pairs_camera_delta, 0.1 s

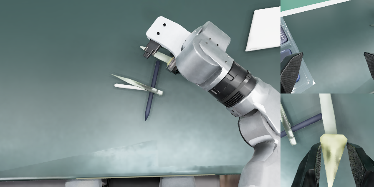R 78 -65 674, -15 7 99, 59 -80 14, 32. L -300 60 516, 28 -67 69, 94 35 -4, 82. Camera 707, 3 -14 -99

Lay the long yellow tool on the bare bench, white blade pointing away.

R: position x=+10 y=-13 z=+2 rotation rx=+0.4 ry=+1.9 rz=+12.0 grip=-32 | L: position x=+0 y=+0 z=+0
